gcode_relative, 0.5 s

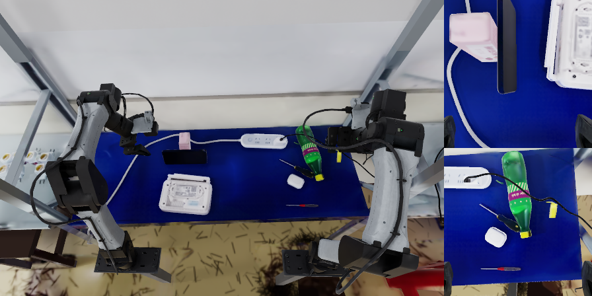R 278 -351 319, 48 2 -88, 0 -100 -2, 97. L 353 252 192, 5 -50 -87, -100 -3 -4, 88. Camera -132 -18 972, 51 2 -86, 2 -100 -1

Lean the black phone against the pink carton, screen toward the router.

T1 G91 G1 X0.0 Y0.0 Z0.0 A0.0 B0.0 C0.0 S98.2
T2 G91 G1 X-0.2 Y-0.5 Z-0.8 A0.0 B0.0 C-0.3 S87.9
